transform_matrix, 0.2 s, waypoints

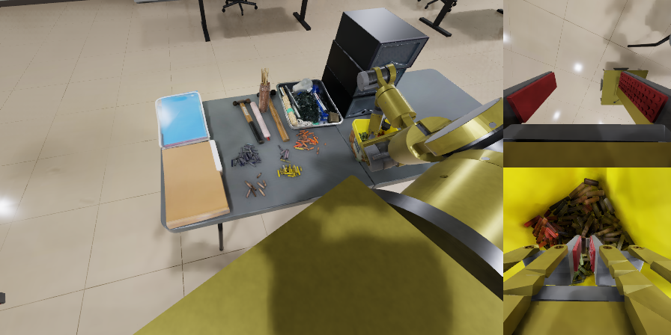R 288 -896 70, -16 -22 -96, -37 92 -15, 12. L 411 438 252, -1 0 -100, 0 -100 0, 83. Base. Head -35 54. Camera 51 -38 824, 47 -34 -81, -58 -81 0
right matrix: -0.915 -0.370 -0.161 0.288 -0.333 0.918 -0.217 -0.896 0.228 -0.145 -0.963 0.070; gripper: 0.012
left matrix: 1.000 0.000 -0.010 0.411 0.000 -1.000 0.003 0.438 -0.010 -0.003 -1.000 0.252; gripper: 0.083
base: 0.000 0.000 0.000
head: -0.618 0.949

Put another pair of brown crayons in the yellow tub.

right matrix: -0.914 -0.371 -0.163 0.288 -0.333 0.917 -0.221 -0.896 0.231 -0.147 -0.962 0.070; gripper: 0.025
left matrix: 1.000 -0.002 -0.009 0.411 -0.002 -1.000 -0.001 0.439 -0.009 0.001 -1.000 0.252
base: 0.000 0.000 -0.001
head: -0.615 0.948
